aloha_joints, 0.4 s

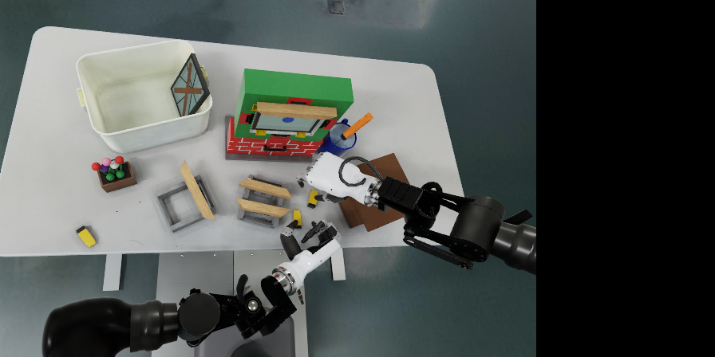R joints 75 -31 -14 86 -95 -2 -2, 400 -67 62, -29 30 -91, 55 83 10, 36, tips -65 119 176, -73 175 192, -67 123 143, -86 121 132, -107 126 124. L joints -33 6 -8 -99 -136 -27 -5, 326 -52 61, 78 3 -62, -4 -99 -10, 35, tips 31 111 191, 33 181 200, 40 128 150, 61 130 141, 82 136 135. Camera 195 170 748, 31 -19 -93, 0 -98 20
[-0.568, 0.107, -0.135, -1.736, -2.366, -0.468, -0.088, 0.38, 0.031, 0.111, 0.191, 0.033, 0.181, 0.200, 0.040, 0.128, 0.150, 0.061, 0.130, 0.141, 0.082, 0.136, 0.135, 1.306, -0.532, -0.251, 1.492, -1.662, -0.033, -0.035, 0.41, -0.065, 0.119, 0.176, -0.073, 0.175, 0.192, -0.067, 0.123, 0.143, -0.086, 0.121, 0.132, -0.107, 0.126, 0.124]

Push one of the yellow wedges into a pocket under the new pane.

[-0.491, 0.072, -0.194, -1.727, -2.292, -0.444, -0.137, 0.44, 0.031, 0.111, 0.191, 0.033, 0.181, 0.200, 0.040, 0.128, 0.150, 0.061, 0.130, 0.141, 0.082, 0.136, 0.135, 1.333, -0.528, -0.353, 1.517, -1.934, -0.102, -0.068, 0.46, -0.065, 0.119, 0.176, -0.073, 0.174, 0.192, -0.067, 0.123, 0.143, -0.086, 0.121, 0.132, -0.107, 0.126, 0.124]
